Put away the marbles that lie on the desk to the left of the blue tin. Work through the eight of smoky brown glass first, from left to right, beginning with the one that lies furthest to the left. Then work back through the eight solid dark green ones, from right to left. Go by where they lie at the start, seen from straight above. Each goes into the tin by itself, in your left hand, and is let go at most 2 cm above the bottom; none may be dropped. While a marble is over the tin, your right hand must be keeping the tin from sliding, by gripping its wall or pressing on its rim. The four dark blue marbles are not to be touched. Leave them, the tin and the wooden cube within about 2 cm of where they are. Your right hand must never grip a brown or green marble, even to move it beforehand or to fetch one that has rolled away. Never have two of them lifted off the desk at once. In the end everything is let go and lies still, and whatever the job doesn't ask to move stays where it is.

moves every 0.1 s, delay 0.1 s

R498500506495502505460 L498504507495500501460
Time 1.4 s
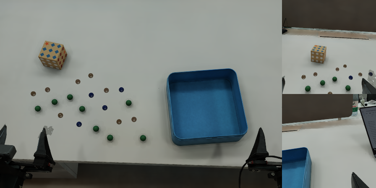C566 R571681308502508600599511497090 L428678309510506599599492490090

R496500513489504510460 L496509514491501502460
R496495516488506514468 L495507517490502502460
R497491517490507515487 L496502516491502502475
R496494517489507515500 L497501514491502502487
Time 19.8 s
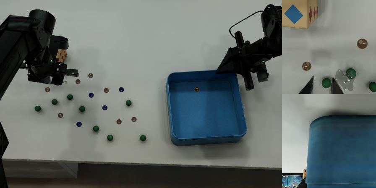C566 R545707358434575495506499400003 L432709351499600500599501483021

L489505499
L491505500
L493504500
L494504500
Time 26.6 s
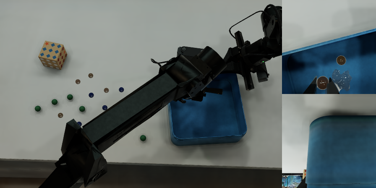C566 R545707358434575495506499400003 L525710346511593536598497480013

L508506504
L506506504
L505504503
L505502504
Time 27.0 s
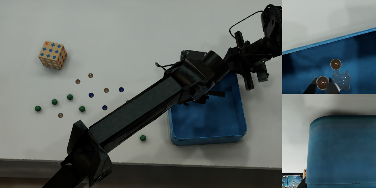C566 R545707358434575495506499400003 L527714346511592537598497480013

L505502504
L504503503
L503503503
L503499504
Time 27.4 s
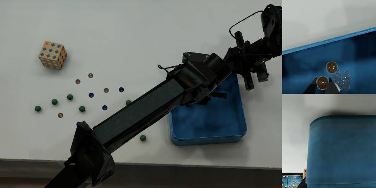C566 R545707358434575495506499400003 L529716346511592537598496480013

L502497504
L500496503
L499497502
L499497502
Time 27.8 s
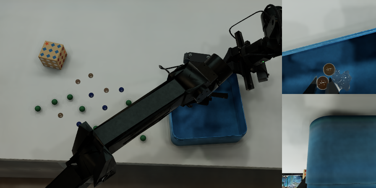C566 R545707358434575495506499400003 L529717347511592537598496480013

L499496503
L500495503
L500495502
L500496501
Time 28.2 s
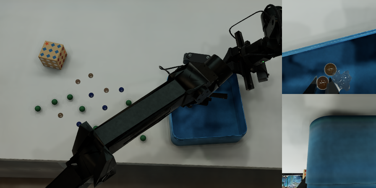C566 R545707358434575495506499400003 L529717347510592538598497480013

L500497501
L500498501
hold
hold
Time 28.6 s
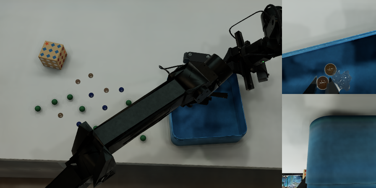C566 R545707358434575495506499400003 L529716347511592538598497481013

hold
hold
L500499500500500500514
L500500500500500500508
L500500500500500500505
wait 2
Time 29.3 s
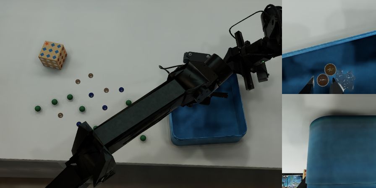C566 R545707358434575495506499400003 L529716347511592539598497481021

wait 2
L495488499
L490477498
L479467497499500500500
L472466496497500501500
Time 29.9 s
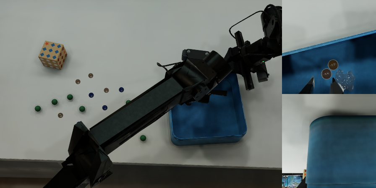C566 R545707358434575495506499400003 L527710347511591539598496481021

L470472494496500501500
L470478493495501502500
L469486492494501502500
L469491490493502501500
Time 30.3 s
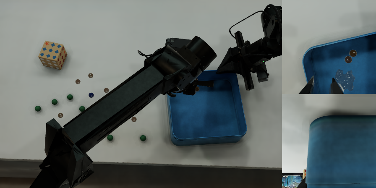C566 R545707358434575495506499400003 L516698346509593537598497482021

L467498491493501501500
L468502492494501501500
L469506493494501501500
L469508492494502501500
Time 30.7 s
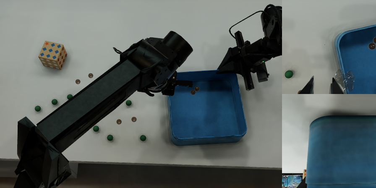C566 R545707358434575495506499400003 L502697343507595530599498483021

L469509493494502501500
L469510493494501500500
L469510493493501500500
L469510492493501501500
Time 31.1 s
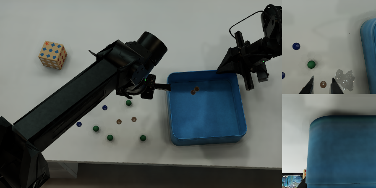C566 R545707358434575495506499400003 L489699340505597523599499483021

L469509492493502501500
L469509491493502501500
L469509492493502500500
L468510492493502501500
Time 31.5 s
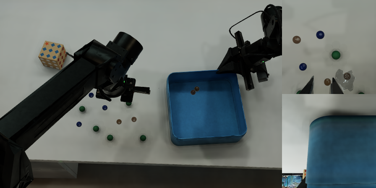C566 R545707358434575495506499400003 L477701338503599516598500483021

L468510491493501501500
L468510491493501501500
L469509491493502500500
L468509490493502500500
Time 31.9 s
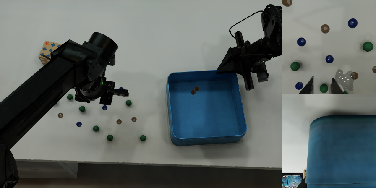C566 R545707358434575495506499400003 L464704336501600510599500483021

L468509490493502500500
L468510490494501501500
L470510490494501500500
L473510491495502500500
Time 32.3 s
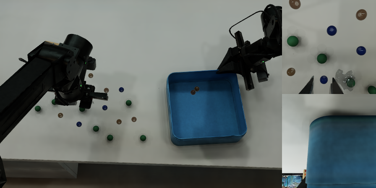C566 R545707358434575495506499400003 L451707334500600504599501483021

L481508494496502499500
L486508495497502499500
L489508495497501499500
L490508495497501499500
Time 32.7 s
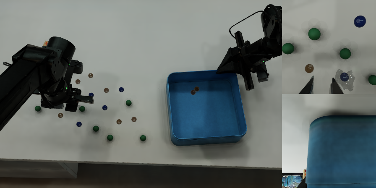C566 R545707358434575495506499400003 L443709332499600501598501482021

L492507495
L493506496
L494505496
L495506496
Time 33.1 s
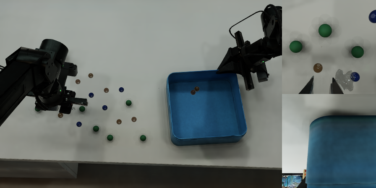C566 R545707358434575495506499400003 L439710331499600500598501482021

L495506496
L496505496
L499504496
L502503497
